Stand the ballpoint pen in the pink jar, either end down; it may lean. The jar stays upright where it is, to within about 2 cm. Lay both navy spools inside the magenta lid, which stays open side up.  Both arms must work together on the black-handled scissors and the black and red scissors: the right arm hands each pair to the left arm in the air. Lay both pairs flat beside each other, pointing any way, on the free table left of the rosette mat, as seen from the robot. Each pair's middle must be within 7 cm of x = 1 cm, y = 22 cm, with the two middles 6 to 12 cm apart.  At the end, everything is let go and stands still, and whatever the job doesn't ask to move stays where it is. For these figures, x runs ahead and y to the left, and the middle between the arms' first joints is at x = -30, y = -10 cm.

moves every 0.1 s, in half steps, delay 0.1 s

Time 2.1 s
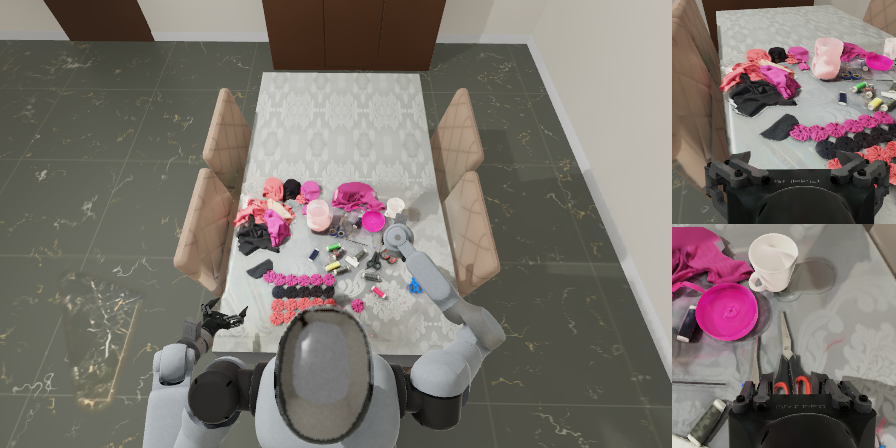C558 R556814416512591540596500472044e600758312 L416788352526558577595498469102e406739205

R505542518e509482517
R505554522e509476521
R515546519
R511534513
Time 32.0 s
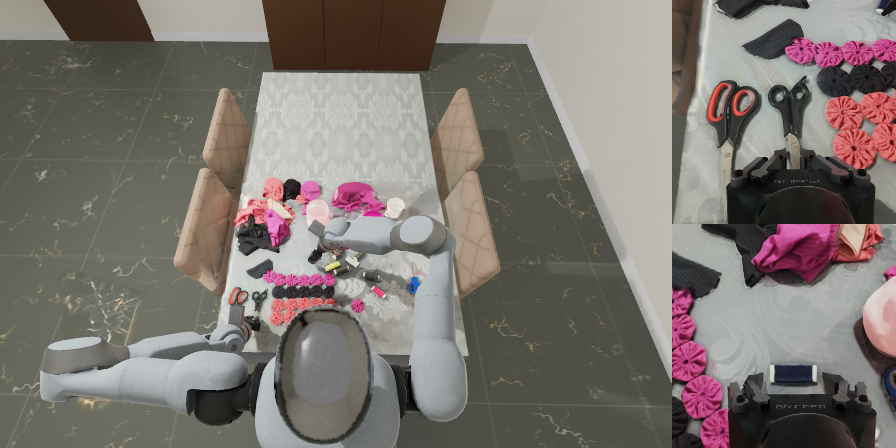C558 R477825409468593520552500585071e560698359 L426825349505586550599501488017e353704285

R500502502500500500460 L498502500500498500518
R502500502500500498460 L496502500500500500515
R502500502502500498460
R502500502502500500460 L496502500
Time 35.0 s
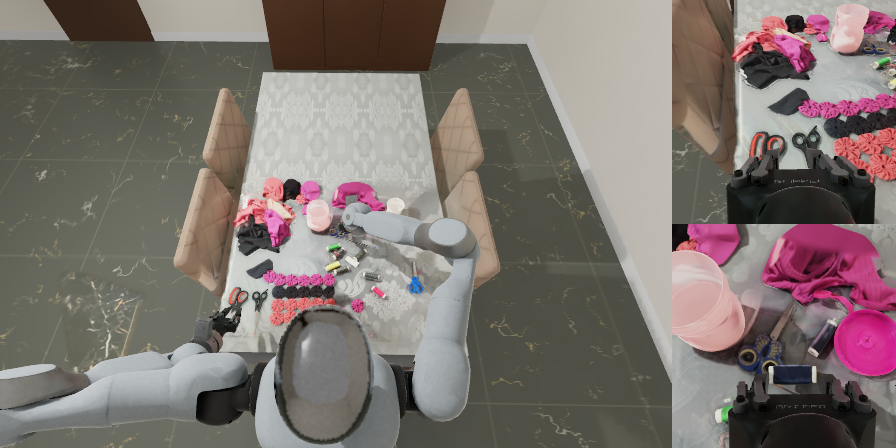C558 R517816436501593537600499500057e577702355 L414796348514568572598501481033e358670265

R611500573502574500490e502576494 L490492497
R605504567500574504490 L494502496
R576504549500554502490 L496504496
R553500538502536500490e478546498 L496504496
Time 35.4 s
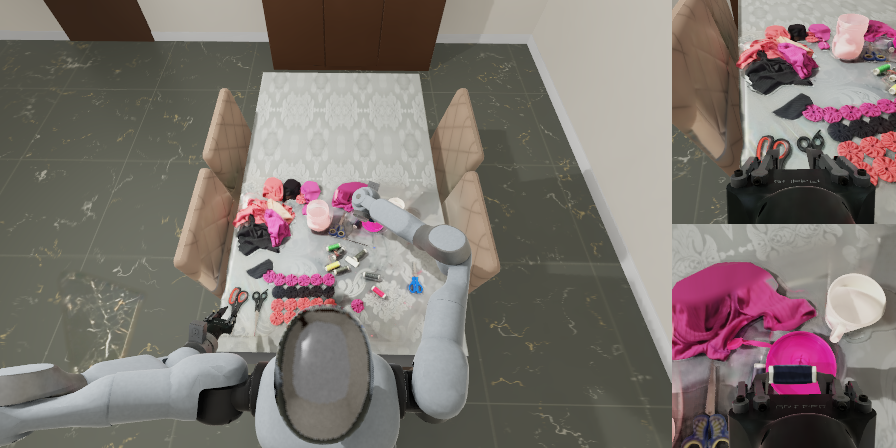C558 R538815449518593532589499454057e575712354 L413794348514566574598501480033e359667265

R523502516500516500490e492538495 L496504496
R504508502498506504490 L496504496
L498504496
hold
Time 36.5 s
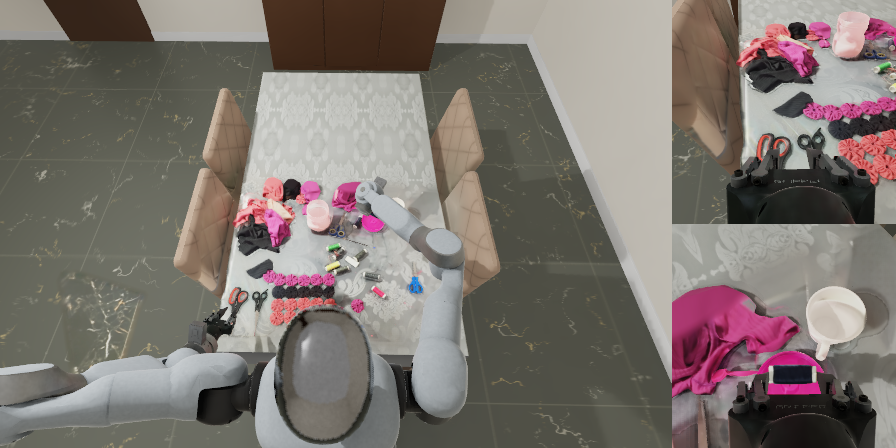C558 R541817452519593531585500447057e573718354 L412795348514566574598501481033e359667265

R500536502e485540493
R502534500e487540493
R496530494
R498516500
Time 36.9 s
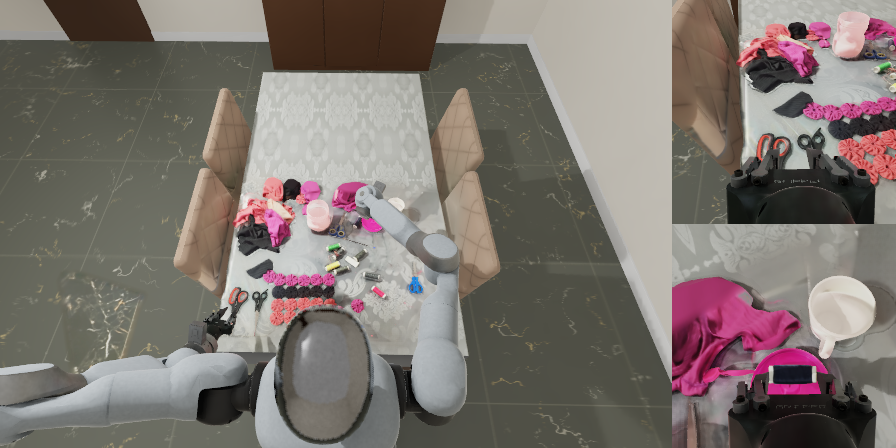C558 R541823452520593531585500447057e571723353 L412795348514566574598501481033e359667265

R498508500
R500504500500500498514
R498502500500500498509
R498502500500500500507
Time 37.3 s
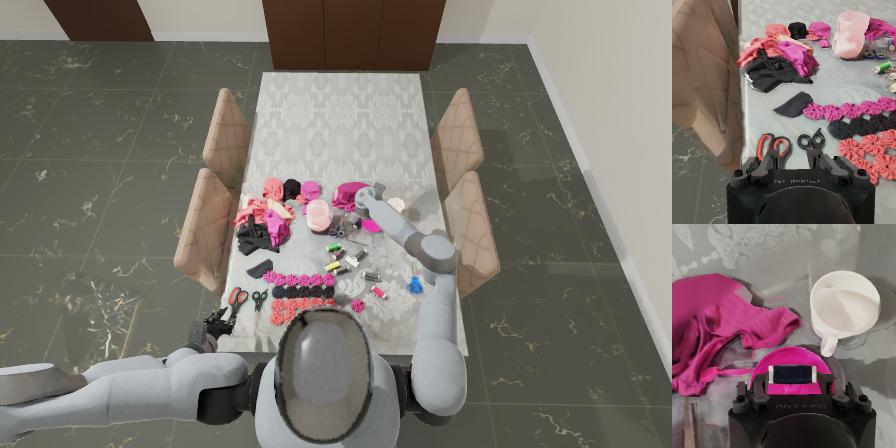C558 R541824452520593531585500447064e570724353 L412795348514566574598501481033e359667265

hold
hold
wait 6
R500490500
R500482500
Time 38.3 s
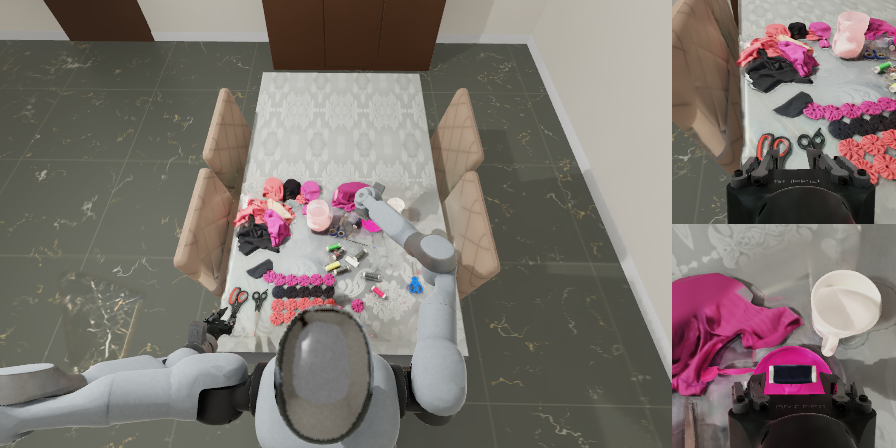C558 R541825451520593531585499448065e571723353 L412795348514566574598501481033e359667265

R492462497502498500487
R480450493502498500487
R449452481504494500475
R426460469506492498481e506504498
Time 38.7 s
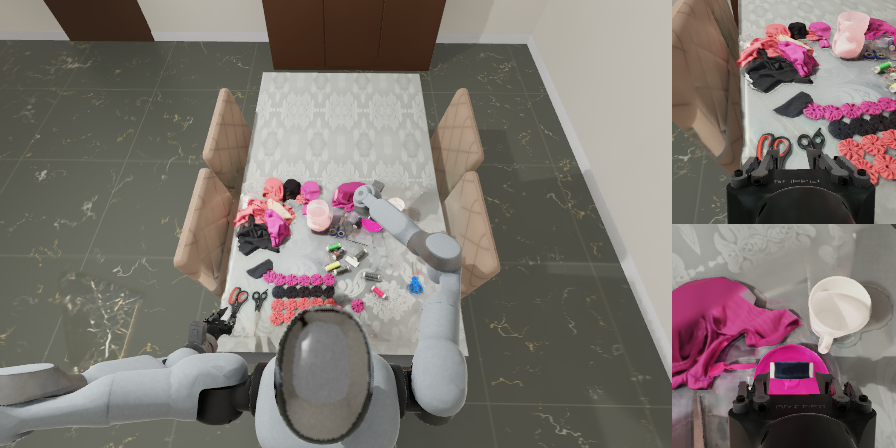C558 R538817450520592532586499448048e573722353 L412795348514566574598501481033e359667265

R409474458504490498484e498514496
R401486455504490500493
R428490467504490500500
R452492477502492500500
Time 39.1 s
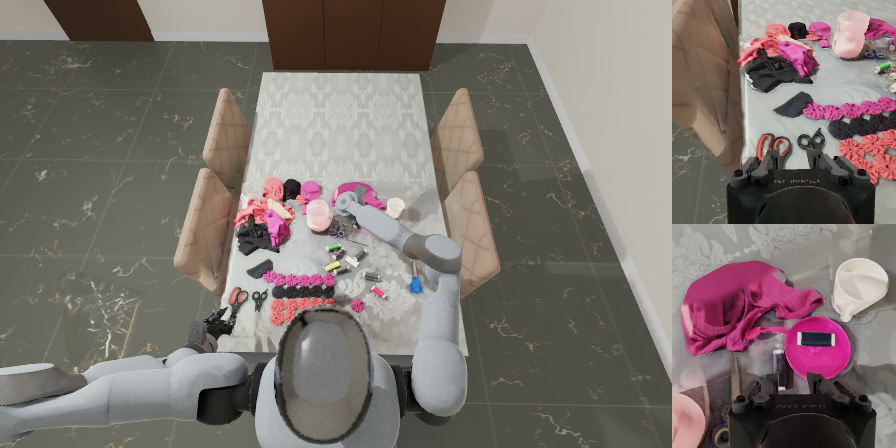C558 R523813443520591536588499453033e572722353 L412795348514566574598501481033e359667265

R483496491
R494498496
hold
hold
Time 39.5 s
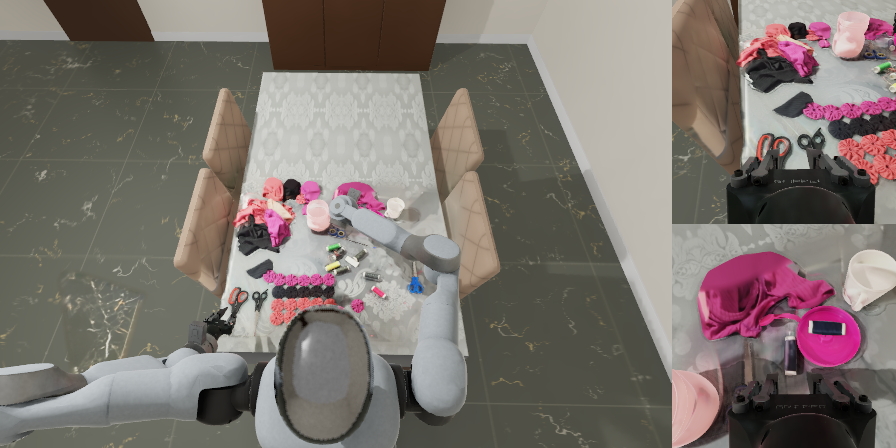C558 R519813440519591537589500455033e572723353 L412795348514566574598501481033e359667265

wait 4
R502512506
R505524510
R507542514500498500500
R507554518500496500500
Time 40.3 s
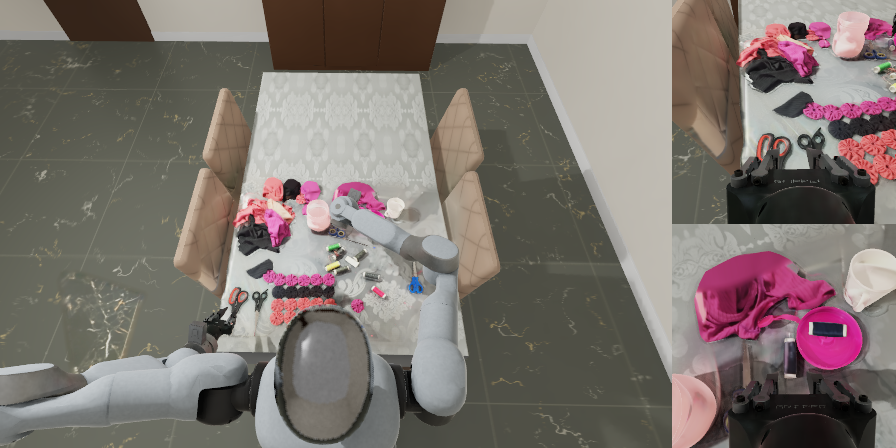C558 R519817443519591538590500456033e570724353 L412795348514566574598501481033e359667265

R509548515
R509536511
R505520510
R502514504
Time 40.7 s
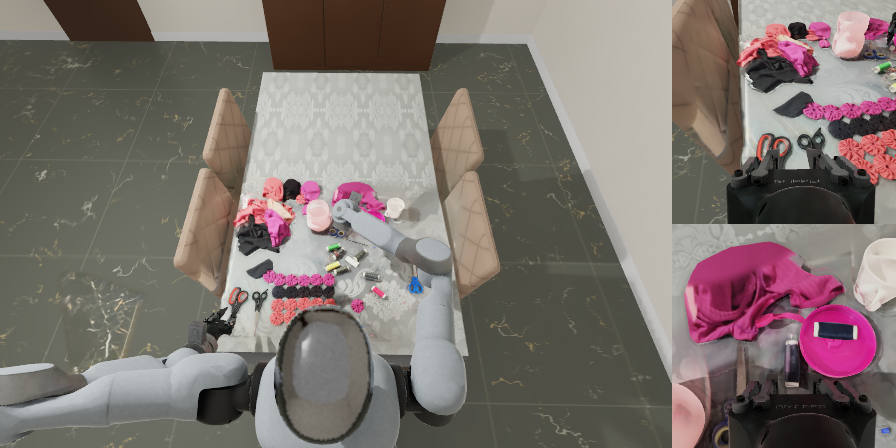C558 R521824445519591538590500456033e567727353 L412795348514566574598501481033e359667265

R498508502498500500467
R498504500498498500467
R498502500500500500478
R498500500500500500483
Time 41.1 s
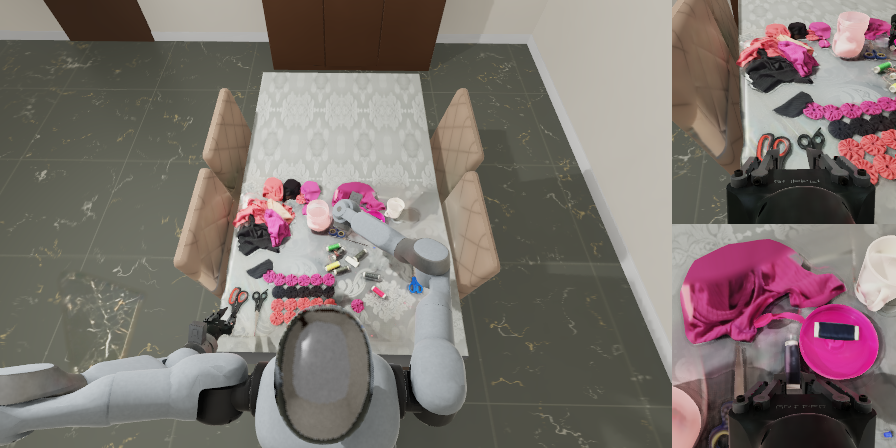C558 R521825446519591537590499456018e566728353 L412795348514566574598501481033e359667265

R498500500500500500483
R496500500500500500483
R496492500
R494482500
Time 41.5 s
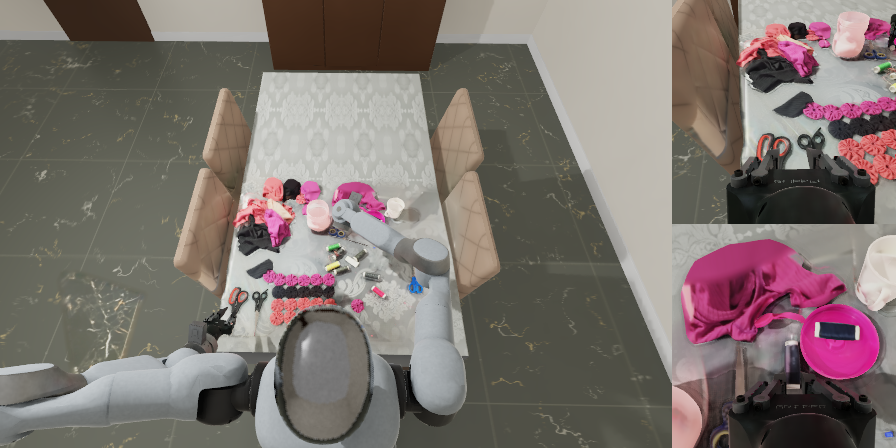C558 R521825445519591537590499456018e566727353 L412795347514566574598501481033e359667265

R490464501e508496499
R486450503e508492501
R486458503
R488470503
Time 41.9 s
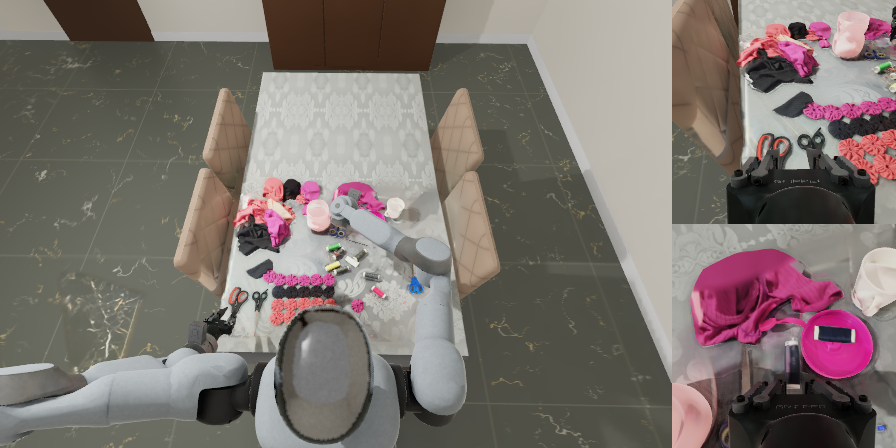C558 R519818445519591537590499456018e567726353 L412795347514566574598501481033e359667265

R496484502
R498492500
hold
hold
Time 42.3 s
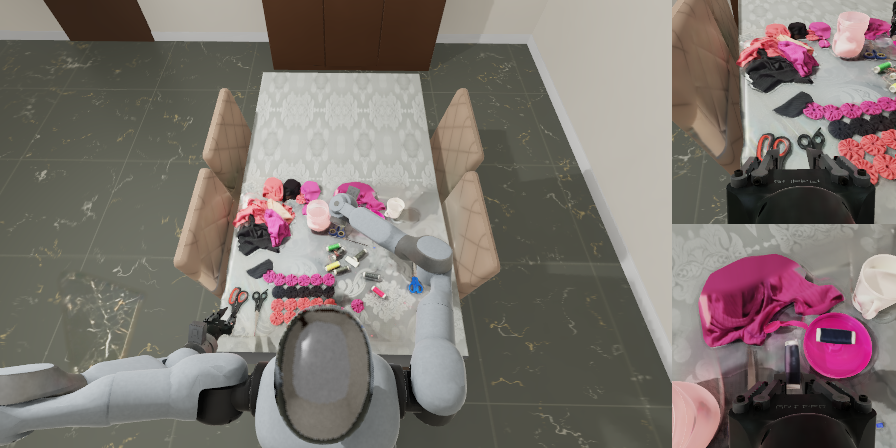C558 R519816445519591537590499456018e568725353 L412795347514566574598501481033e359667265

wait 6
R504500502500488500490
R510500501500478500490
R528500498500456500490
R534498496500436500490
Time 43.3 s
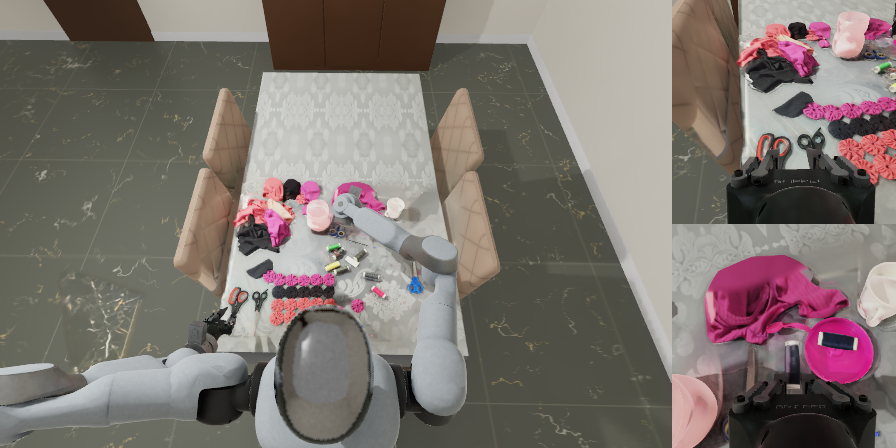C558 R519815446511591540596500474018e575723352 L412795347514566574598501481033e359667265

R546498495500430498490
R544498493500428498490
R545500491498426498490
R550502493498428498490
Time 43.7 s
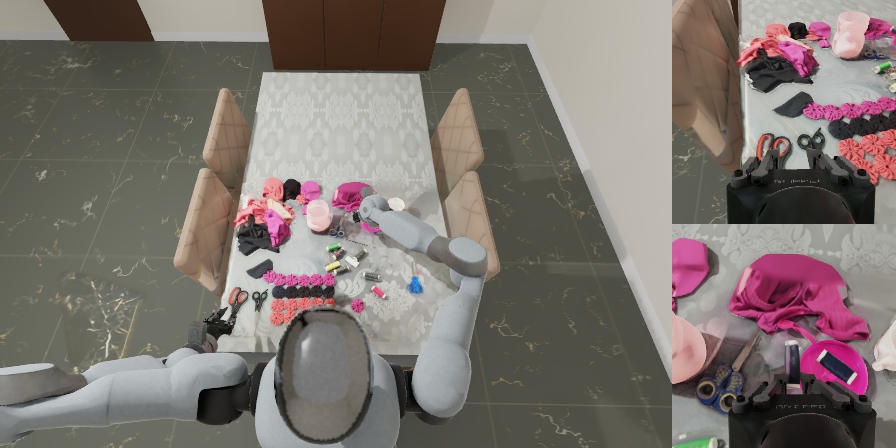C558 R526815444491590542598500521018e588717348 L412795347514566574598501481033e359667265

R554500496500428498490
R558500494500424496490e497436510
R558506496500428496490e479452515
R560510498500432494490
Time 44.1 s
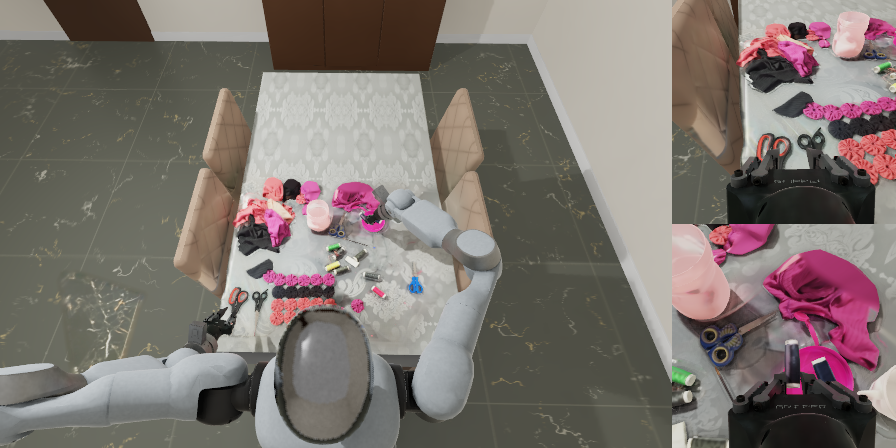C558 R533815442468590529569501573018e591707348 L412795347514566574598501481033e359667265

R546526503500458494490
R528540506500482496490
R510546499500492498490
R508540497
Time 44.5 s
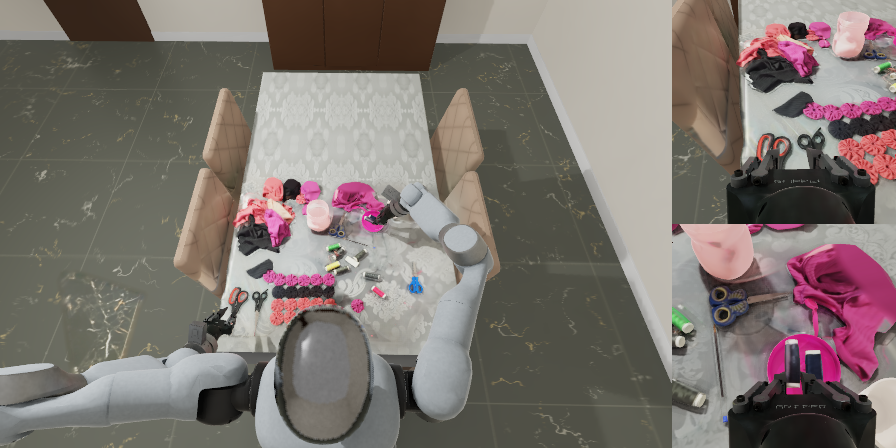C558 R539820443464591523552499585018e586707351 L412795347514566574598501481033e359667265

R504524498
R502516498
R502510500500500498514
R502506498500500498511
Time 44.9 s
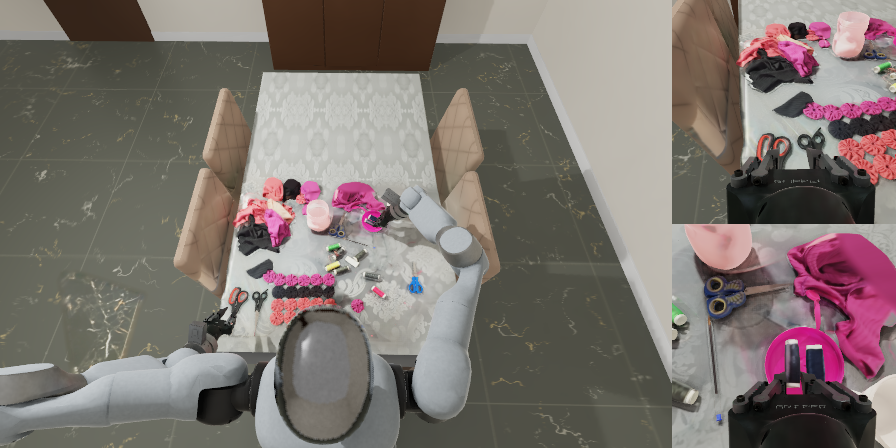C558 R539823443464591523552499585018e584710351 L412795347514566574598501481033e359667265

R502504498498500500508
R502504496
R502504498
R500504498
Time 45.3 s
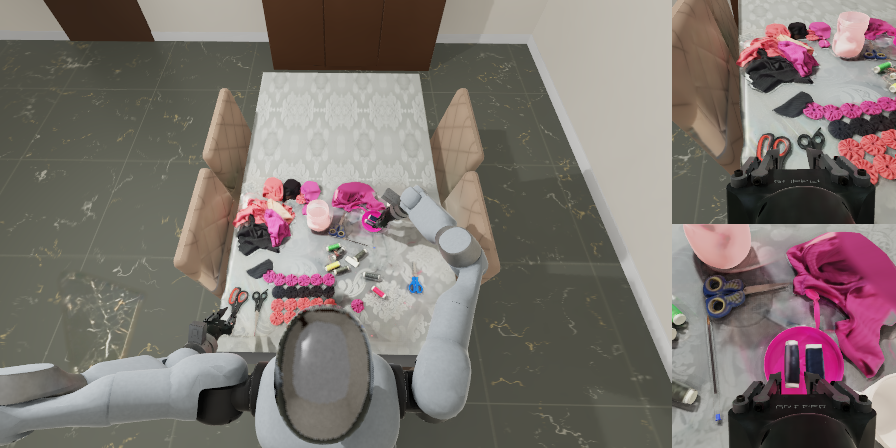C558 R540823443464591522553500585027e584710351 L412795347514566574598501481033e359667265

hold
hold
hold
hold
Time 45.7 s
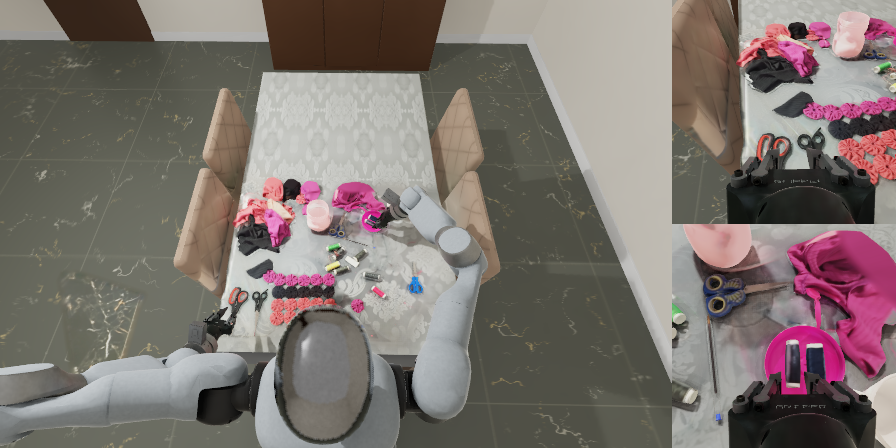C558 R540824442464591522552500585027e584709351 L412795347514566574598501481033e359667265

hold
R500490500
R500480500
R485462491500496496500
R471450482497494492500
R433456462493486488500
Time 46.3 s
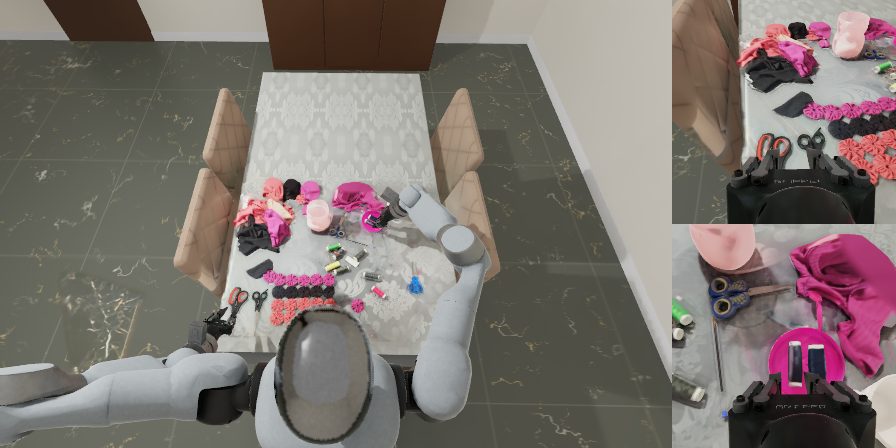C558 R537818440467592520551500586027e583705352 L412795347514566574598501481033e359667265

R412468448491480483500
R396480439491476481495
R398482441493476480495
R427488457495482486500
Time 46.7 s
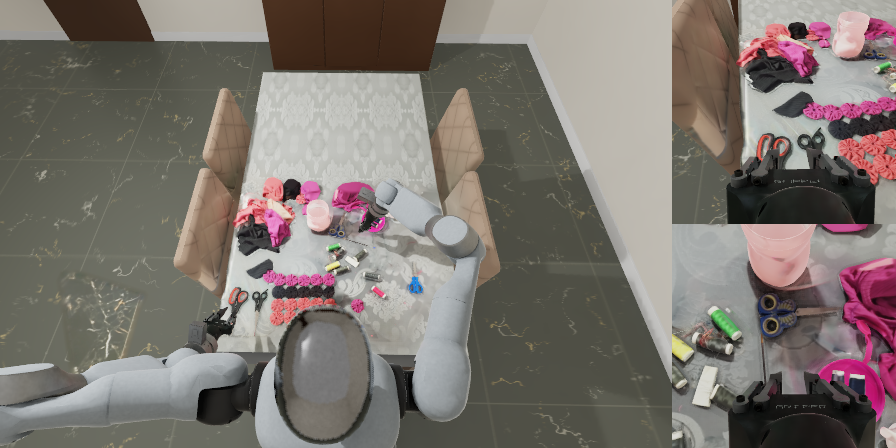C558 R520814429478597510538500592024e577697355 L412795347514566574598501481033e359667265

R452490471497488490500
R485496489498496494500
R492496497
R502498504
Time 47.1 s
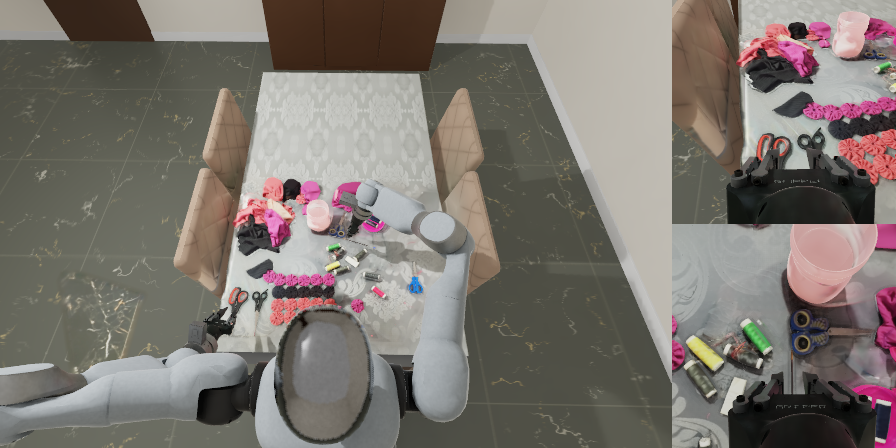C558 R513813425481598507533500594023e571694356 L412795347514566574598501481033e359667265

R502498502
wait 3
R500512502
R496524502
R492546503
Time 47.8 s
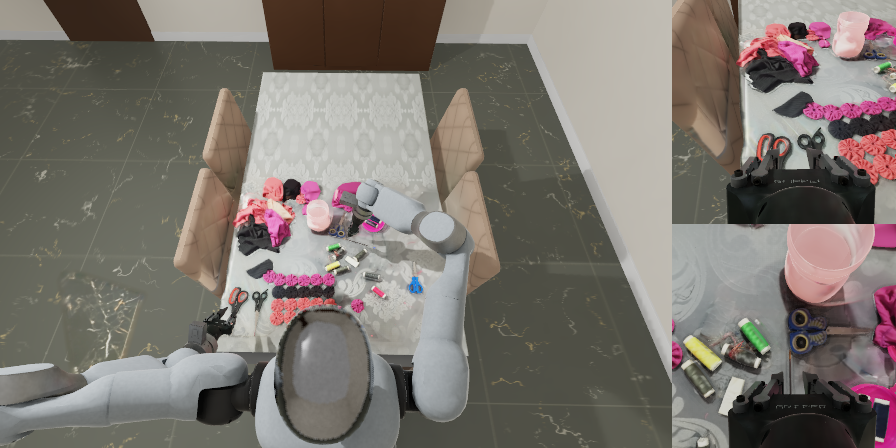C558 R514814426481598507534500594023e570696357 L412795347514566574598501481033e359667265

R488558503
R490554503
R492540503
R496522504
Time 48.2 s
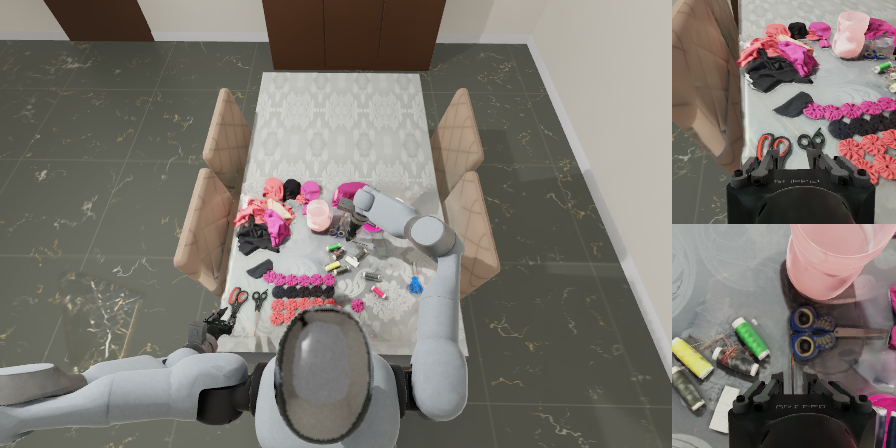C558 R512824426481598507533500594023e567702357 L412795347514566574598501481033e359667265

R498514502
R498508502502500500477
R498504500500498500477
R498502496500498502486
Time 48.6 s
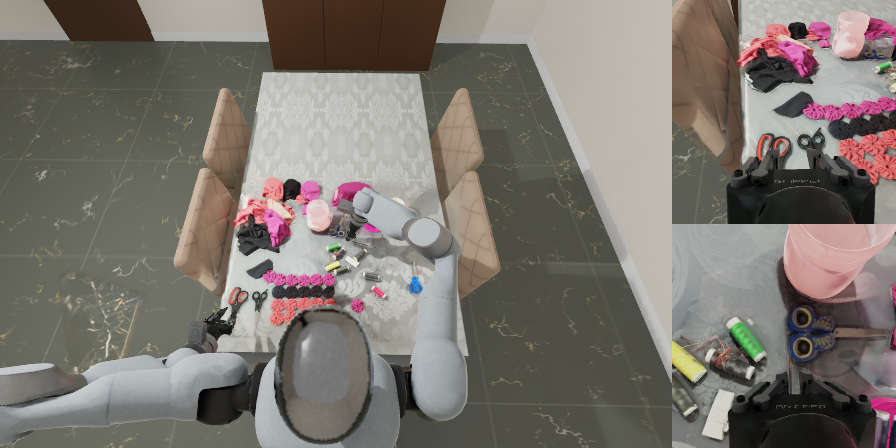C558 R512826426481598507533499594007e566704358 L412795347514566574598501481033e359667265

R498502500500500500493
R498502498500500500493
R498502498500500500493
R500492496
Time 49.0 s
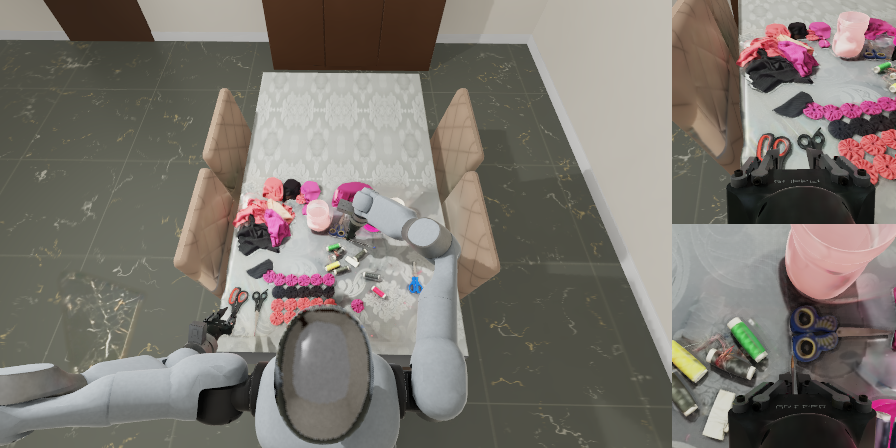C558 R511826427481598507533499594007e566704358 L412795347514566574598501481033e359667265

R502484496
R506464496
R508452495
R506456496
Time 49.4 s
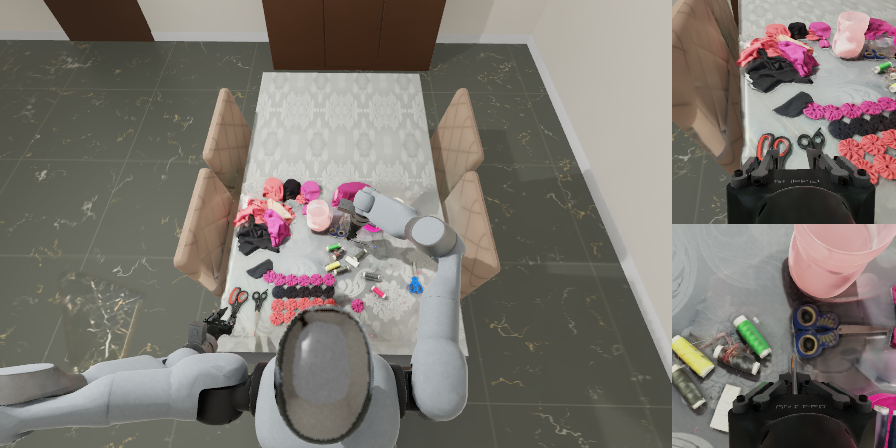C558 R513820425482598507533499594007e568700357 L412795347514566574598501481033e359667265

R502468496
R500484498
R498494500e494488500
Re494492500
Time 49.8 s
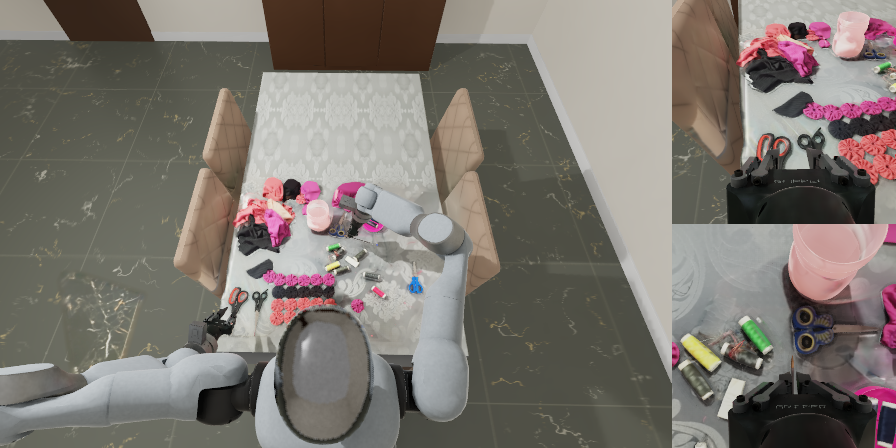C558 R513817424481598507534500594007e570697357 L412795347514566574598501481033e359667265

hold
hold
hold
hold
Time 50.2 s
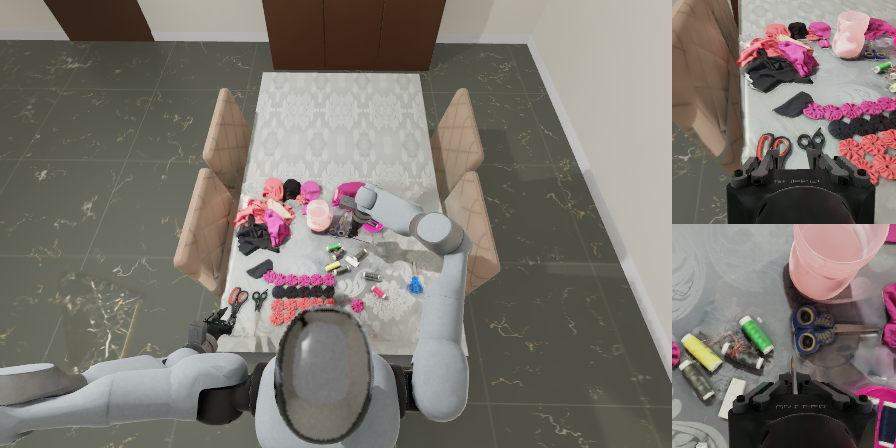C558 R513817424481598507533499594007e571696356 L412795347514566574598501481033e359667265

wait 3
R492480505503504510493
R487462511507508520493
R479422521515516537493
R468392524521522551493
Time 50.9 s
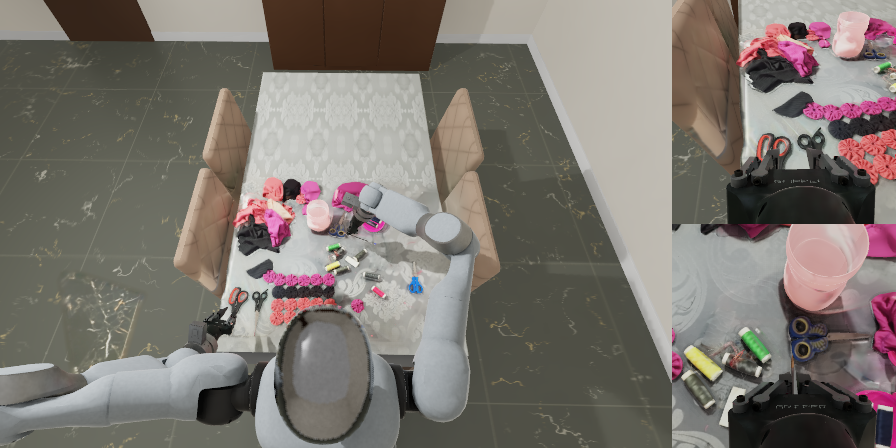C558 R510809427468594514539499592007e580694353 L412795347514566574598501481033e359667265

R462370529528526556493
R455368523530526558493
R449378523532524556493
R448390528532524552493
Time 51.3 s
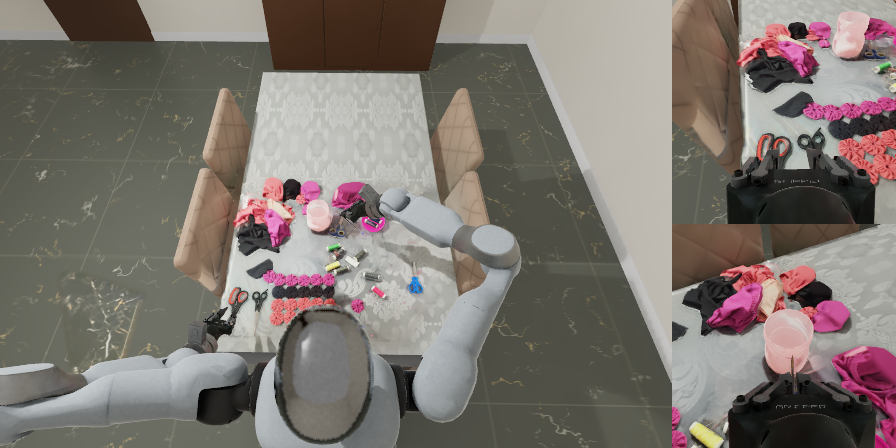C558 R501782436440567544557498582007e599697344 L412795347514566574598501481033e359667265

R427420541529520544493
R412444556529518538493e477582514
R400470565526516532493e448594530
R403482571524516530493
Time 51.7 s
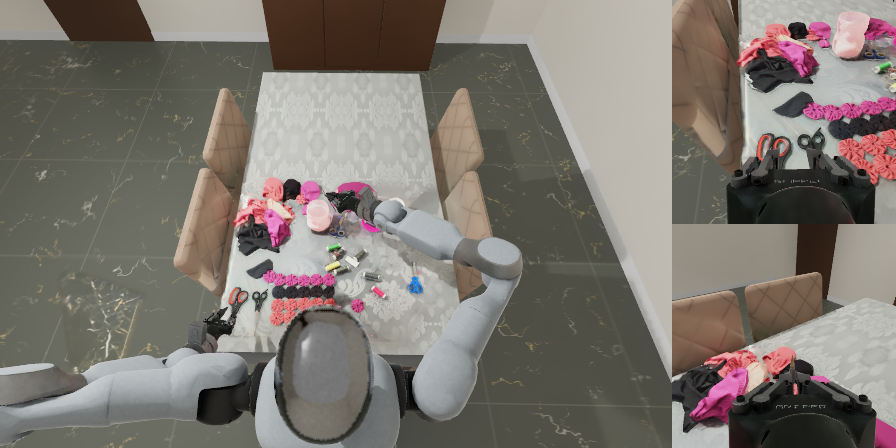C558 R484767448433536564569499573007e599708343 L412795347514566574598501481033e359667265

R428490555517510521493
R454498537511508511493
R486498523504506506494
R494502506e494516498
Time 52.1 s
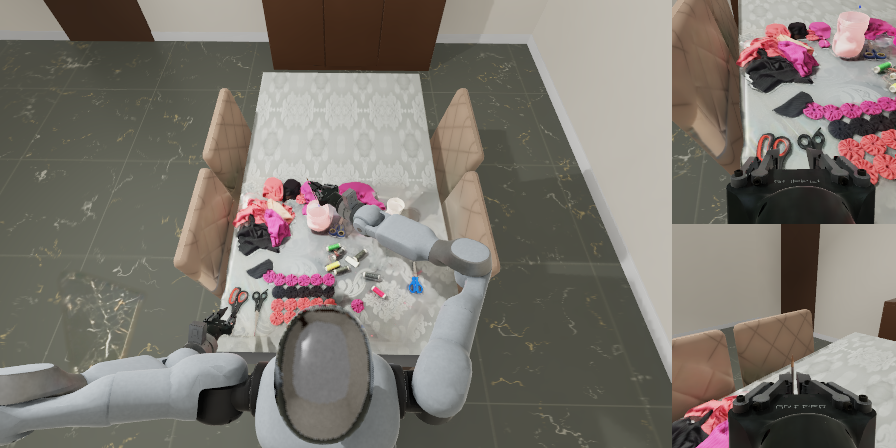C558 R473765456433523571573500568007e589717347 L412795347514566574598501481033e359667265

R504502504e502512496
R504504502
R504504500
R504504500
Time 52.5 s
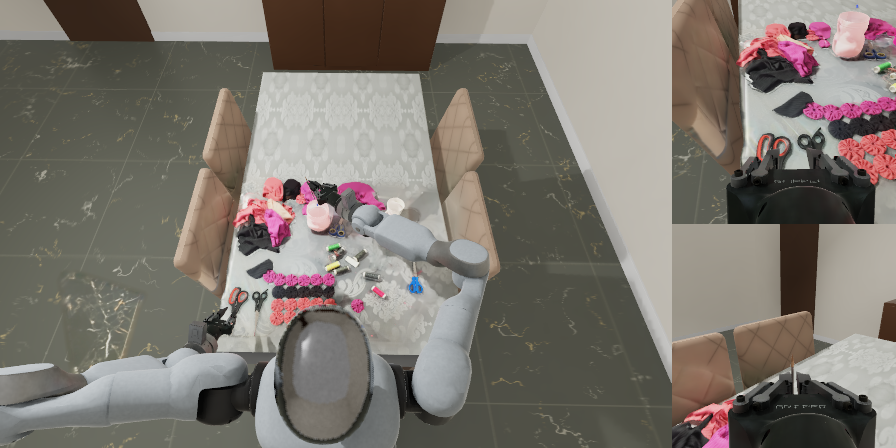C558 R473765456433523571573500568007e589719347 L412795347514566574598501481033e359667265

R502504500
R500504500
hold
hold
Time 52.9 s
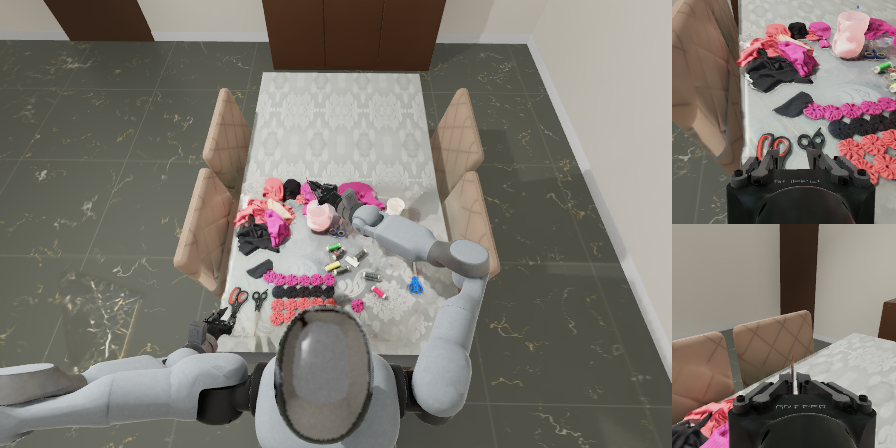C558 R474765456434523571573500568007e589719347 L412795347514566574598501481033e359667265

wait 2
R500514498
R502530498
R506566494
R508592493
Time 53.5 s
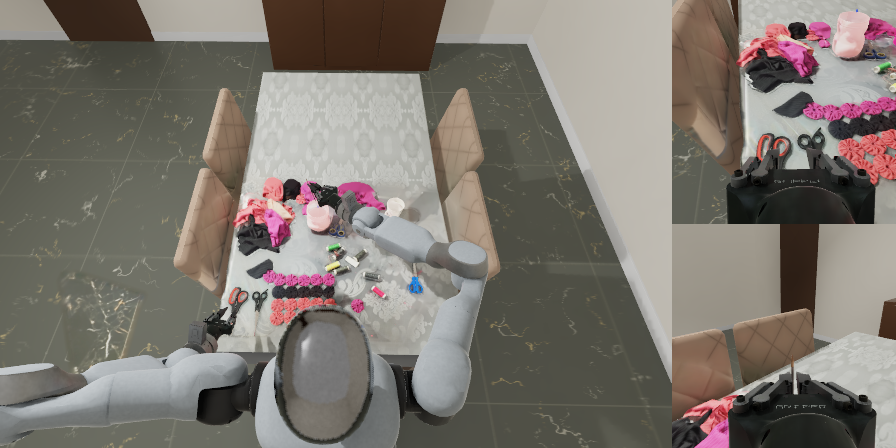C558 R473770456433522571573500568007e587723347 L412795347514566574598501481033e359667265

R509606491
R510602493e479566483
R508578495e483558483
R508558497
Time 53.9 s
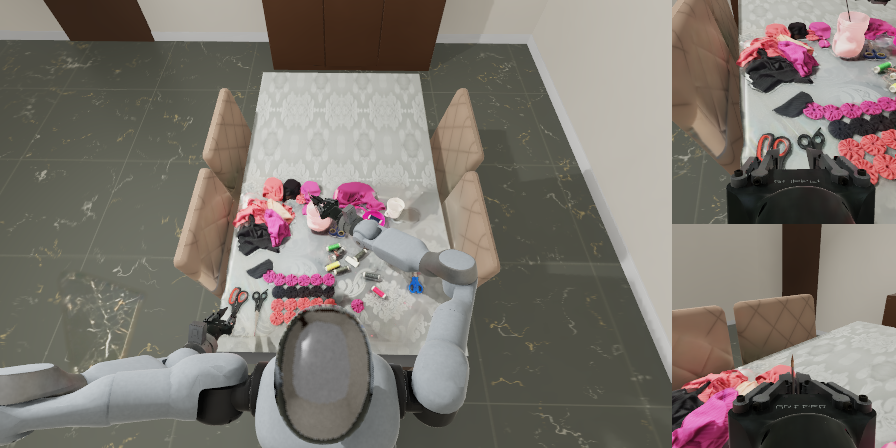C558 R475791454433524571573500569007e584731345 L412795347514566574598501481033e359667265

R504526502500502500524
R504516502500500500524
R502506502502500500519
R502504502502500500505
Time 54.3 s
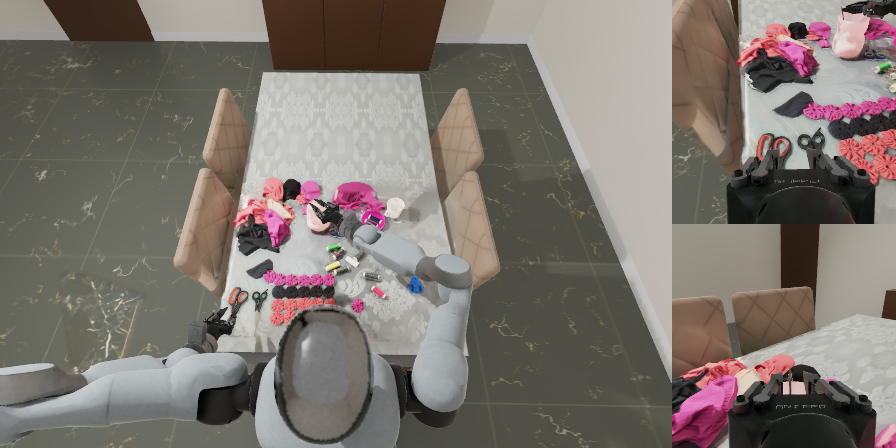C558 R475794454433523571573500568028e583735344 L412795347514566574598501481033e359667265

hold
hold
hold
R507492489500500500515
